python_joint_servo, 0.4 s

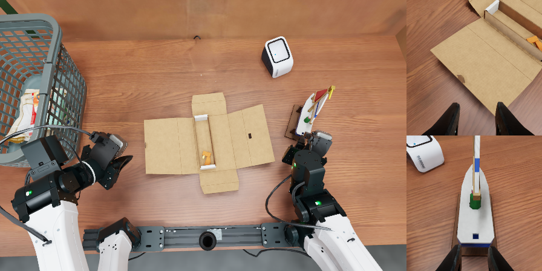R joints 11 44 11 -1 32 19, 269 -286 117, 82 -36 -43, -40 -91 0, 21. L joints 28 54 48 -61 40 57, 216 236 190, 54 -45 -71, -64 -76 0, 27. Camera 60 30 793, 33 -1 -95, -3 -100 0
right.servo_j([0.200, 0.769, 0.190, -0.014, 0.557, 0.328])
right.gripper.move(0.021)
left.servo_j([0.490, 0.951, 0.832, -1.073, 0.695, 1.000])
left.gripper.move(0.027)

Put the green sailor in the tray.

right.servo_j([0.127, 0.851, 0.191, 0.106, 0.482, 0.282])
right.gripper.move(0.028)
left.gripper.move(0.028)
